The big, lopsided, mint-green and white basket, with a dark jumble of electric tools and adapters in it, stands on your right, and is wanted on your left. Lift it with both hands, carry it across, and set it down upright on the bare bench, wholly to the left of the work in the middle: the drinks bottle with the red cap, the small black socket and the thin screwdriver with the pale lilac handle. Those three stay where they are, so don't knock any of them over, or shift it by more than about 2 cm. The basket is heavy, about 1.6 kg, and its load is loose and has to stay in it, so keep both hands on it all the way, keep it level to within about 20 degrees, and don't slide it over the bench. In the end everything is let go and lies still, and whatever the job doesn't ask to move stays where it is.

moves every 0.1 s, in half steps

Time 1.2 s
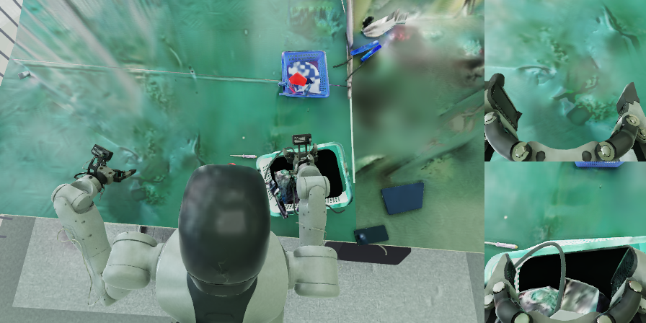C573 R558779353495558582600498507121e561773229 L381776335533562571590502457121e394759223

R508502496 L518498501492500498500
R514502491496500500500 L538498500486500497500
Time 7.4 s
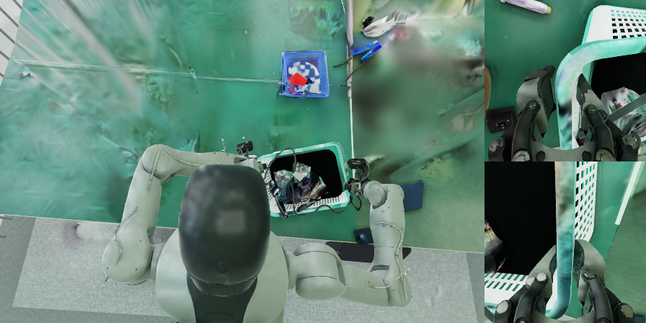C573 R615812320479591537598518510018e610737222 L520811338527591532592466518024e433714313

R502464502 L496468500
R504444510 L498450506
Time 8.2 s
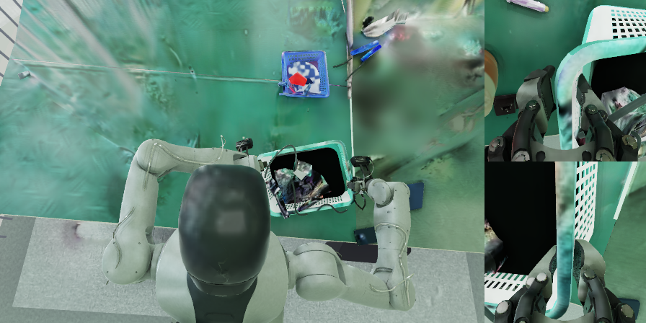C573 R615802319479591536598519510018e611735221 L519801338527591531592466519024e432706314

R506488510 L500494508
R506488510 L500494508
R506488510 L500494508
R506488510 L500494508
R501480518 L495486516
R495474526 L489480525
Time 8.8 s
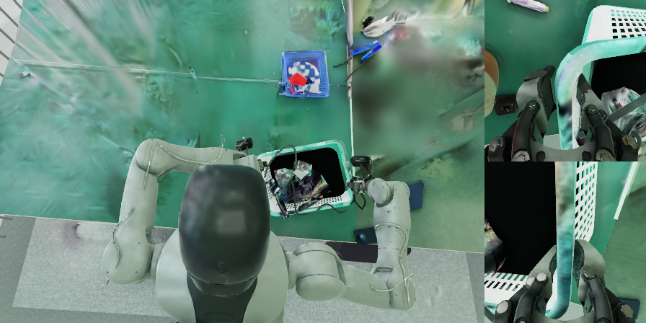C573 R614801320479591536598519510018e611735221 L519801338527591531592466519024e431705314

R488464541 L482470539
R482458547 L476464545e488454503
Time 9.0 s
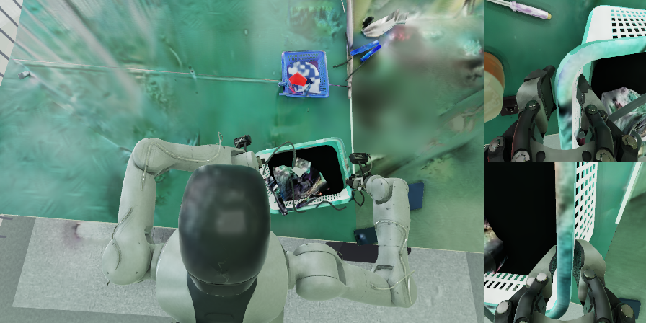C573 R612799323479591536598519510018e612734224 L517798341527591531592466519024e430703315

R475448559 L468454555e484444503
R471444565 L463448564
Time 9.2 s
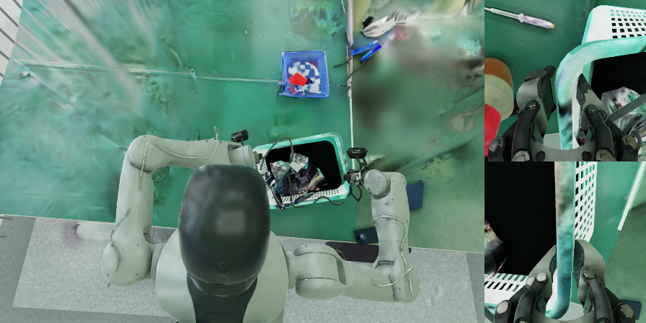C573 R609796327478591536598519510018e613732228 L514795346527591530592467519024e428698315

R463436576e521460561 L457442574
R458430582e515472569 L452438580
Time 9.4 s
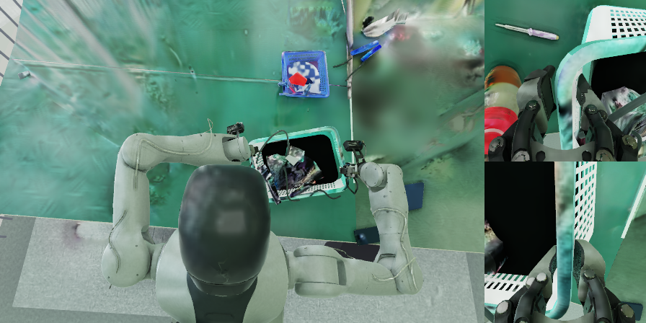C573 R605792334478591535598519510018e615729233 L509790352527592530592467519024e424694314

R452420590506498496490 L444430589
R444416599506498498490 L438426593
